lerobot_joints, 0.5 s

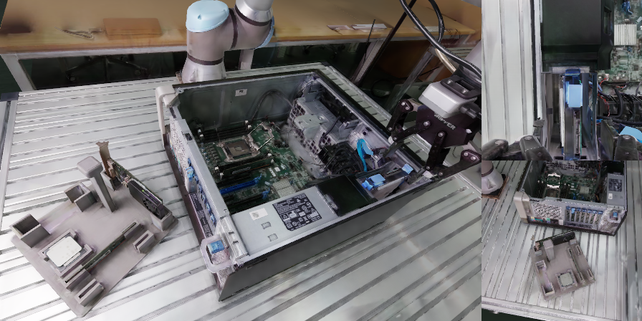R joints 92 -72 88 -107 -91 -88, 606 151 207, 0 -2 -100, -100 0 0, 57. Camera 721 -273 495, -55 38 -74, 42 90 15
{"j1.pos": 91.9, "j2.pos": -72.2, "j3.pos": 88.1, "j4.pos": -106.6, "j5.pos": -90.7, "j6.pos": -87.7, "grip.pos": 63}

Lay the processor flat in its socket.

{"j1.pos": 82.8, "j2.pos": -72.6, "j3.pos": 88.6, "j4.pos": -106.5, "j5.pos": -90.6, "j6.pos": -86.7, "grip.pos": 63}
